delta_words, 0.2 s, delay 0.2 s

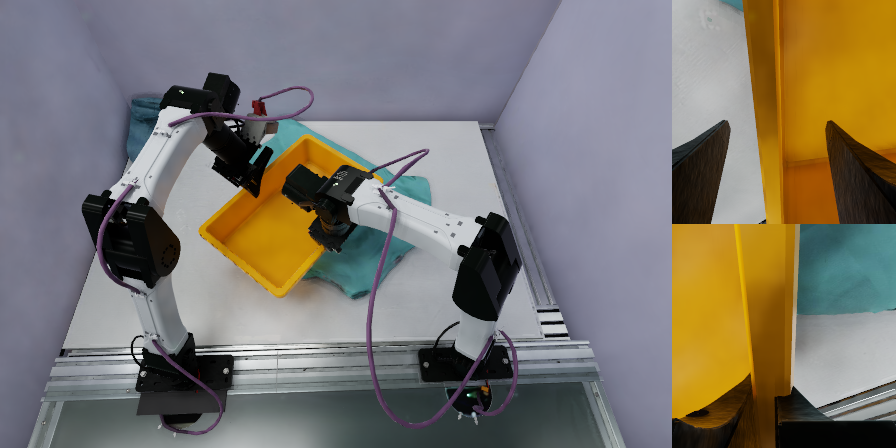R -12 710 362, 3 95 30, 78 17 -60, 5. L -194 667 488, 33 93 15, 77 -17 -61, 60. Camera 853, 1 86 50, 100 -1 0

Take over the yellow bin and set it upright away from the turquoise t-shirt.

R right 0 close 5 L right 17 down 49 away 11 ccw 1 tipright 1 close 20
